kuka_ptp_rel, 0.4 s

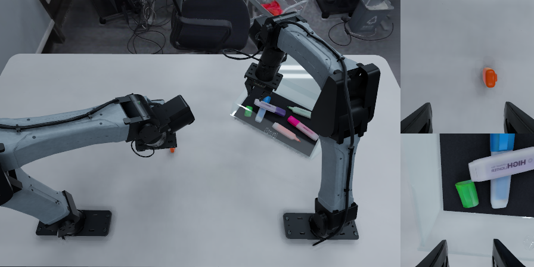R joints 20 127 118 -83 -6 48, 388 -185 117, -8 9 -99, -46 -89 -5, 38. L joints -57 93 69 -58 -21 -64, 221 117 119, 37 8 -93, 15 -99 -3, 59. Camera -91 -9 733, 47 0 -88, 1 -100 0

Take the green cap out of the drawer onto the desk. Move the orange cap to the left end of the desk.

R: PTP_REL {A1 0.01, A2 -0.15, A3 -0.39, A4 0.38, A5 0.08, A6 -0.09}
R: GRIP(36.6)
L: PTP_REL {A1 -1.57, A2 4.10, A3 0.19, A4 2.87, A5 -0.17, A6 -2.20}
L: GRIP(58.2)
